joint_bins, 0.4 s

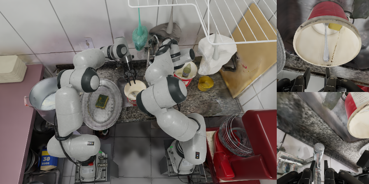R joints -102 -38 99 -129 100 117 67, 617 -176 342, 43 56 -71, -79 62 1, 21. L joints -3 44 -24 -85 -8 98 -44, 501 0 250, -57 -19 -80, 36 -93 -3, 35. Camera -194 -17 1358, 48 -2 -87, -6 -100 -1

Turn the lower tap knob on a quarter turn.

128 127 128 128 129 127 128 61 128 128 128 128 128 128 128 101
